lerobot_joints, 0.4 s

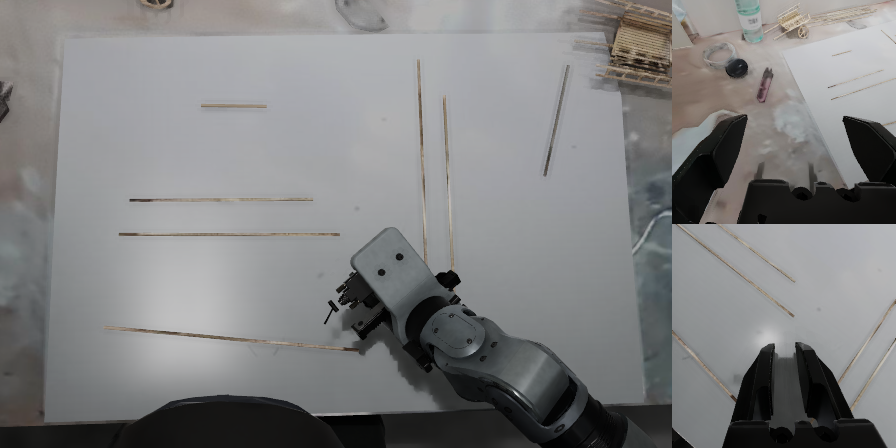R joints -15 -58 15 -44 64 61 -9, 210 -115 54, 46 40 -79, 66 -75 0, 16. L joints 14 38 75 -51 -14 77 -84, 156 281 181, 77 -30 -57, -34 -94 3, 82. Camera 143 13 848, 14 -12 -98, 2 -99 12
{"right_j1.pos": -14.7, "right_j2.pos": -58.0, "right_j3.pos": 15.1, "right_j4.pos": -43.8, "right_j5.pos": 64.0, "right_j6.pos": 60.8, "right_j7.pos": -9.1, "right_grip.pos": 20, "left_j1.pos": 14.0, "left_j2.pos": 37.7, "left_j3.pos": 75.4, "left_j4.pos": -51.1, "left_j5.pos": -14.2, "left_j6.pos": 77.0, "left_j7.pos": -84.4, "left_grip.pos": 100}

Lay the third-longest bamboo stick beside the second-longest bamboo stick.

{"right_j1.pos": -35.4, "right_j2.pos": -52.6, "right_j3.pos": 42.4, "right_j4.pos": -48.8, "right_j5.pos": 47.8, "right_j6.pos": 64.1, "right_j7.pos": 5.8, "right_grip.pos": 22, "left_j1.pos": 14.0, "left_j2.pos": 37.7, "left_j3.pos": 75.4, "left_j4.pos": -51.1, "left_j5.pos": -14.2, "left_j6.pos": 77.0, "left_j7.pos": -84.4, "left_grip.pos": 100}
